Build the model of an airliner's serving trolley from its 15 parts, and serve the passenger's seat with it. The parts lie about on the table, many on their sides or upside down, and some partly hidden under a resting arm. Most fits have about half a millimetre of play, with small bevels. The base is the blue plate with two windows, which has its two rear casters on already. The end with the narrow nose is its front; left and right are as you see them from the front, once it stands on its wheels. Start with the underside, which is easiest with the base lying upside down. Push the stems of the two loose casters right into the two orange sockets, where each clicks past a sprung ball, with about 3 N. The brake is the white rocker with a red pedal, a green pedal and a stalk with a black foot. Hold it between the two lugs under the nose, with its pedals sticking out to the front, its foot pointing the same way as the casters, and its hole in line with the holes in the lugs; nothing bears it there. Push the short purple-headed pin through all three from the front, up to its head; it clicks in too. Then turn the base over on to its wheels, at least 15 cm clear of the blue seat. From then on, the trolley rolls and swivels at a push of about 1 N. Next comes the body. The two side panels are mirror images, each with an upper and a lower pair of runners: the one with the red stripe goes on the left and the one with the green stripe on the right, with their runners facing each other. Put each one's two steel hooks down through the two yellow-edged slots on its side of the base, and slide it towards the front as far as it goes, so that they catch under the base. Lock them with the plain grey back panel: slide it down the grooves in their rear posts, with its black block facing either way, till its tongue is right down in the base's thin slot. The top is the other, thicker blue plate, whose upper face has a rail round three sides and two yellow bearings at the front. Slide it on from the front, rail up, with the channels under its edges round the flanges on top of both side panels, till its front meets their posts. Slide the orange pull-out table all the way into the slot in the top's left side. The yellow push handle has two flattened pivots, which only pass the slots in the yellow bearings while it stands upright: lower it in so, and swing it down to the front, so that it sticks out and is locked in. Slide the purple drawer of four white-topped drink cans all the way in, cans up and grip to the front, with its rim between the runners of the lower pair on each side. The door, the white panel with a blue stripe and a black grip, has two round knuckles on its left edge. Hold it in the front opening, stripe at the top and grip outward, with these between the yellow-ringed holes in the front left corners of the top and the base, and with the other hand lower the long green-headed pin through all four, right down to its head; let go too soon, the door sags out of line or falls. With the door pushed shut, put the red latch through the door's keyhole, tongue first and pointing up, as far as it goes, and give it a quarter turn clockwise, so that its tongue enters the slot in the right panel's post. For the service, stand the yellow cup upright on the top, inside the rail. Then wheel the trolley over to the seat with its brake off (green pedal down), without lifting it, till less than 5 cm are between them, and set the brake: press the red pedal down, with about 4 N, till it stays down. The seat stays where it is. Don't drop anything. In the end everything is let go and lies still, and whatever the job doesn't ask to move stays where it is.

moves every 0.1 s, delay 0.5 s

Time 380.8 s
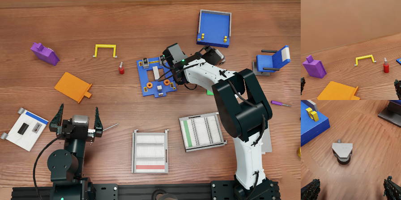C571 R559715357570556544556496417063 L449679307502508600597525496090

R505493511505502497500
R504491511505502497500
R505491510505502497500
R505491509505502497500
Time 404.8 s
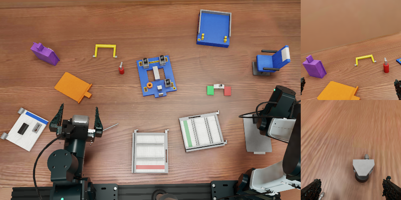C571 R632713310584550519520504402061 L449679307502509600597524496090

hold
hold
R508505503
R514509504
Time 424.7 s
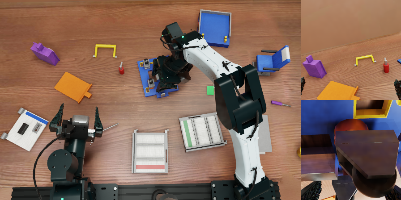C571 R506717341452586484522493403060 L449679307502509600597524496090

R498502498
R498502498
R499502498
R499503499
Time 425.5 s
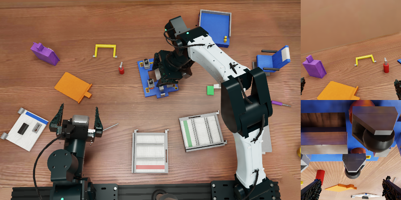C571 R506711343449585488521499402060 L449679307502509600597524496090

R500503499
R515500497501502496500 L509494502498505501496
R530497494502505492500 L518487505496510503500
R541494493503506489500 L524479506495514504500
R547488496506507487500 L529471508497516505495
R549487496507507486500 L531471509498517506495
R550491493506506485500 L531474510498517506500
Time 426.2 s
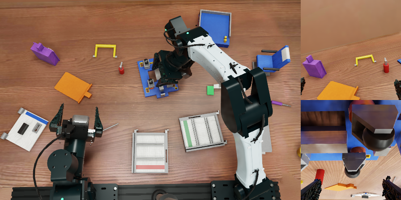C571 R506711343449585488521499402060 L449679307502509600597524496089

R551496492504506484500 L530475512498517506495
R553500491504506483500 L532475514499518505495
R552501491504506483500 L532475515499518505500
R553502490503506482496 L534478516499518505495
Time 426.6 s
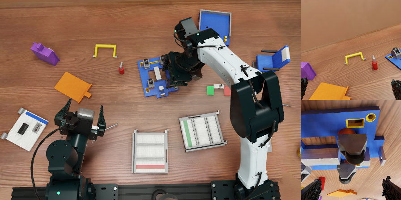C571 R516709342455589492515499401060 L455676309513519597595525482083

R554502490503506482500 L536479517499518505500
R553502490503506482500 L536481517500518504500
R554502489502506482500 L536483518500518504500
R554502488501506481500 L538485519500519504500
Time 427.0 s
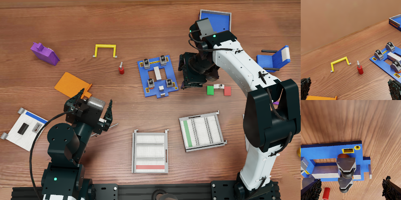C571 R530706340465594499509503400060 L464671313528526593590527465077

R554502488501506481500 L539485519501519503500
R554502488500506481494 L541488519501519503492
R554502487499505481494 L542492518500519503492
R554502487499505482500 L542494518500519502500
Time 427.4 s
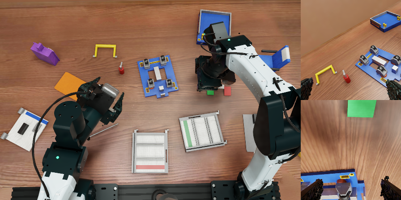C571 R545706338479598504503505400057 L474669320542534584581528449073

R553501486498505482500 L542497518501518502495
R553500486498505482500 L544499517501518501495
R553500486498504481500 L544501516500519501500
R539500487498503485500 L532498510501514501500
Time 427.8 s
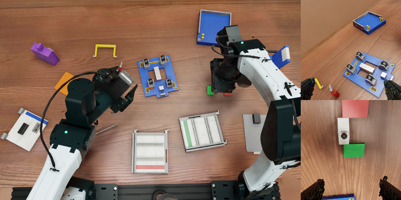C571 R559707336493600506497506400053 L485669327554540574570527434067

R539499487497503485494 L531500509502514500495
R542499487496503485494 L535504509502515500495
R550499486496504483500 L542510512500516501500
R539499487497503486500 L531506507500513501500
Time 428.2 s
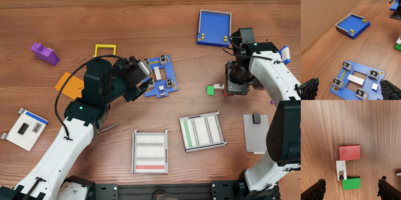C571 R573707334507600505492505401052 L498671333565544562558525422061

R538500485495503485500 L531506506501513500495
R541500485494503485500 L533508506501514499495
R549501484494504483500 L540517506500516500500
R538502485494503486500 L530512503500512500500
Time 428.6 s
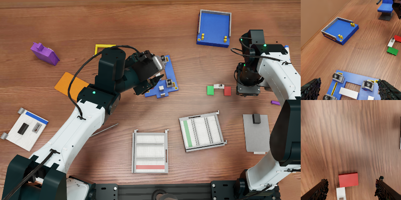C571 R584707332518598503488505401046 L508675337571547552547524415056

R534509486494502488495 L530510502501512499500
R532516487494502489495 L533510503502513498500
R536521485492502489500 L538518503500515499500
R527520484491502491500 L528516500500512499500
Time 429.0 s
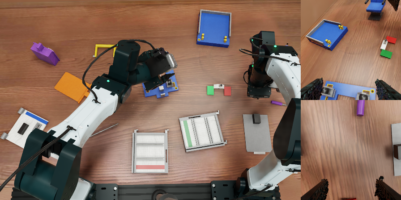C571 R595707330528596500485504401046 L517680340576549542537521409052

R517515486492500493500 L528516498500512499492
R510510489494500494500 L531517498501512498492
R508508490494500495500 L537523498500514498500
R507508489494501495500 L527518496500511499500
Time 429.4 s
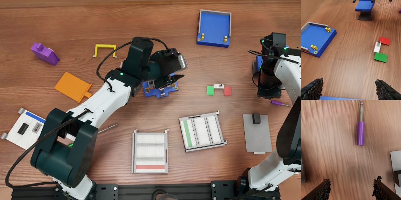C571 R605707329536593499482506402042 L526687342580550533527520406052

R507508490495501496500 L525518495500511499495
R506507491495501497500 L527518495500512498495
R504504494497500498500 L530523494500513498500
R502502497 L525522492499511498500
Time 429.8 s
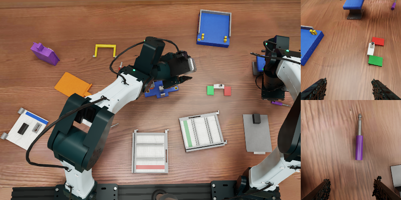C571 R609710328539592496481504402042 L535695342582551524517517403044

L522516493500509498500
L521509496501507497500
L521506498502506497500
L518508497501506498500
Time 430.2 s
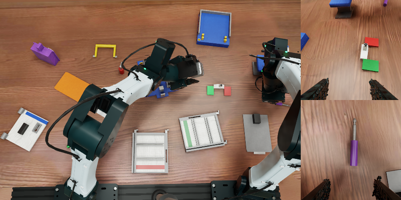C571 R610711326541591492481500402042 L542702341584552515508515402040

L516507497500505498500
L514506497500505498500
L513505497500504498500
L513505497501504498500
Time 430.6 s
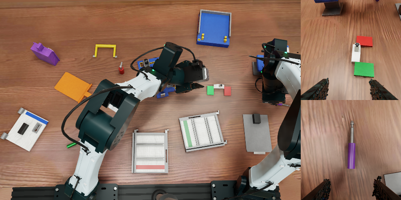C571 R611712325542590491481499402042 L548709340585552509502514401040

L513506497500504498500
L512505498500504498500
L509503498500503498500
L507501498500503498500
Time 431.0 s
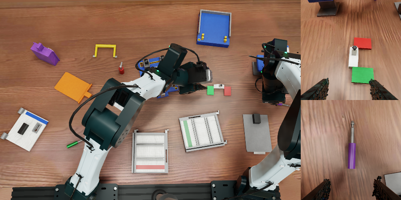C571 R611712325542590491481499402042 L551711339585552507500513401040

L507500498500503498500
L507500498500503498500
L506500498500503498500
L505501497
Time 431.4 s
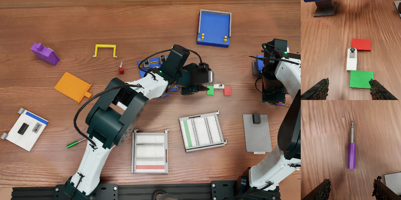C571 R611712325542590491481499402042 L553713339585552506499513401040

L503500498
L502499499
hold
hold
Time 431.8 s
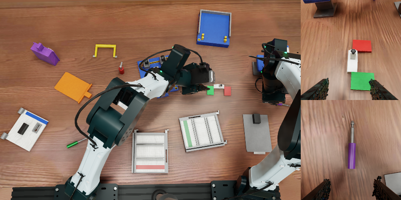C571 R611712325542590491481499402042 L554713339585552505498513401040

hold
hold
R504509500500501500500 L509504501
R506517499500502500500 L517506501
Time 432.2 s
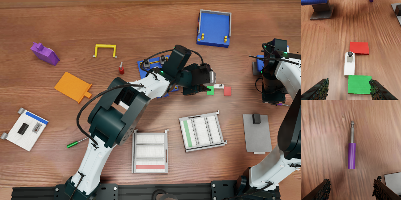C571 R611712325542590491481499402042 L555713339586551503496513401040

R508521497 L520509500501500500500
R505518495498502501500 L513508500
R504514496 L509508503
R504512498 L507506505499497501500
R504512498 L507506505499497501500
R503511497 L506506503499497502500
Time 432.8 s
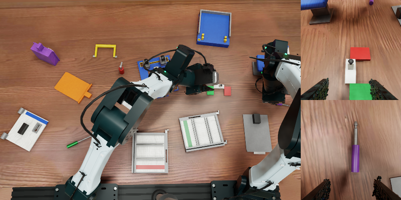C571 R612715326542590493480501402042 L559714338587549502494515401040

R503510497 L506507503499497502500
R503509498 L506507504499497502500
R503510498 L505508504499497502500
R502509498 L503507504499497502500
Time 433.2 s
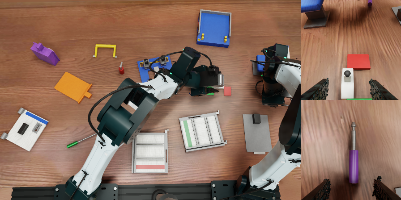C571 R614719325542590492479501402042 L563716338587549502493516401040

R501506498498500501493 L501505503498497502491
R500504498498500501493 L499504503498497501491
R500502499 L498504503498497501500
L498504503499497502500
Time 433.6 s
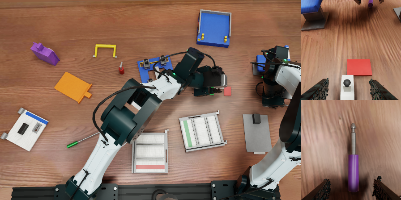C571 R615722325542590492478501402042 L566717338587549502493516402040

L498504502499497502500
L498503502
R501500501500500500493 L498503501499498501493
R501499502500500500493 L499503500499499501493
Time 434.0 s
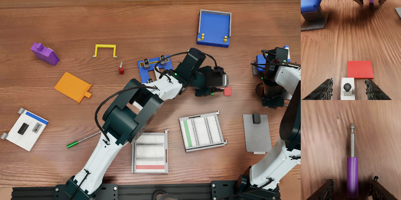C571 R615723324542591491478500402035 L567717338587549502493516402031

L499502500
R501499502 L499502499
R501499502 L499502499
R501499502 L499502499
